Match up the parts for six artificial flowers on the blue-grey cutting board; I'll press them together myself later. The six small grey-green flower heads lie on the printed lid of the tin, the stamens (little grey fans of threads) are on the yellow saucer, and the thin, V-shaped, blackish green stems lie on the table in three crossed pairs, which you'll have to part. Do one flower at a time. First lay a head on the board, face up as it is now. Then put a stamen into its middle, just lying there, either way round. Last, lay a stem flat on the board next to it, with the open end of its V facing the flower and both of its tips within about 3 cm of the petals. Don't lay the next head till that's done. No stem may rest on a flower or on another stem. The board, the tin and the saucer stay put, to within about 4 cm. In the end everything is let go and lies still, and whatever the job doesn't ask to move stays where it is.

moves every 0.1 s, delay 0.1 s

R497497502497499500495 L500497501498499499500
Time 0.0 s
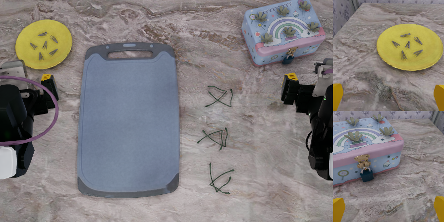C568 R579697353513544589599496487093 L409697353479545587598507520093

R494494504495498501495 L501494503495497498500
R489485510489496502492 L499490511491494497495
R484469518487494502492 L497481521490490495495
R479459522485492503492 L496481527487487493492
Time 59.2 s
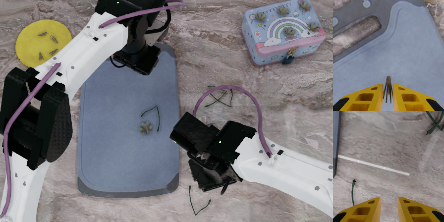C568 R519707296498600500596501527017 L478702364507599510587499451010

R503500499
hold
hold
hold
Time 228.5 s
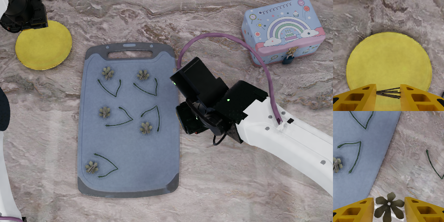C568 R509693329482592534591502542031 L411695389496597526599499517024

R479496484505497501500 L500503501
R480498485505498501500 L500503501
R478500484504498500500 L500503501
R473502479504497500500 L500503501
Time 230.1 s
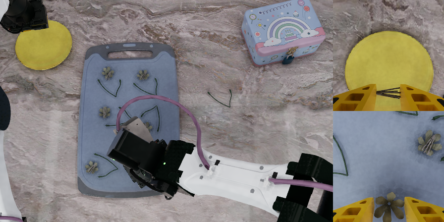C568 R481708308473591531581504559031 L411696389496597525599499517024

R498517508503499498500
R499512507503499498500
R500508506503499498500
R501507505503499497500
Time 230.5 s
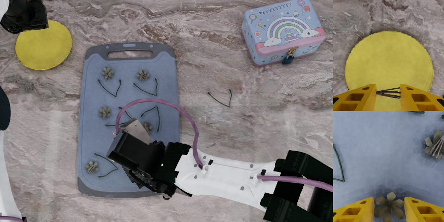C568 R480711308472591532581504559031 L411696389496597525599499517024

R502508505503499496500 L506499494500501500500
R503508504502499496500 L511499487500503500500
R503506504502499496514 L521500476500506500500
R502503504502500498514 L528490468502509500500
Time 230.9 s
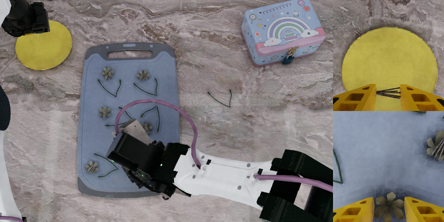C568 R480713309473591532580503559034 L411701387496598521599500517024

R501500504502500499509 L531474474506510500500
R501494501 L535466478510511500500
R501489498 L535469478510511499500
R501484496 L534478470507511499500
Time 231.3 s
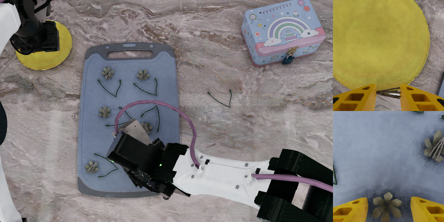C568 R480713309474591534580501560045 L419701376498598520600501508024

R501484496 L525483479505508499500
R507473496498499499500 L526484478505508498500
R511462497497497498500 L528484475505509498500
R513450497495496498500 L533484466504510498500
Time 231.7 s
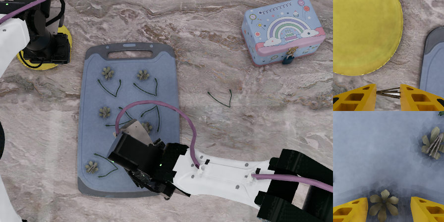C568 R482713309477592533580499560045 L427700368499598521600501499024

R507452498496496501500 L528482476505508498500
R515459504494495500495 L528482477505508498500
R526468507492494498495 L528485474505509498500
R533470510490493496492 L531488465503510498500
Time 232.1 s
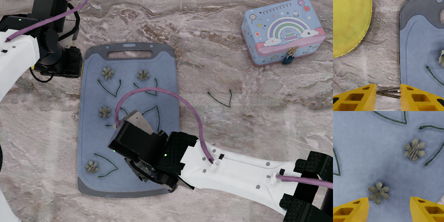C568 R485704311478592532578497563042 L435699360501597522600501490024

R524471505492494498492 L525487473503508498500
R521473506492492499492 L526486474504508498500
R523478508492491499492 L526487472504508498500
R529481515491490499492 L529489463503509498500
